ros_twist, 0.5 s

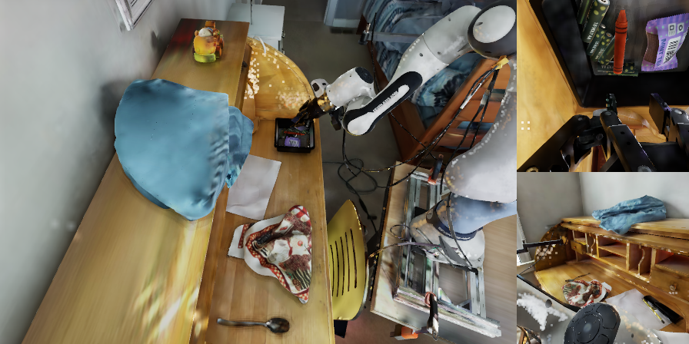R 572 -257 91, 58 5 -81, -19 98 -8, 33. Camera 407 527 887, 22 -52 -83, -92 -39 0

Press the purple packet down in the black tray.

twist: {linear: {x: -0.044, y: 0.074, z: 0.071}, angular: {x: 0.10, y: 0.32, z: -0.29}}
gripper: {position: 0.079}
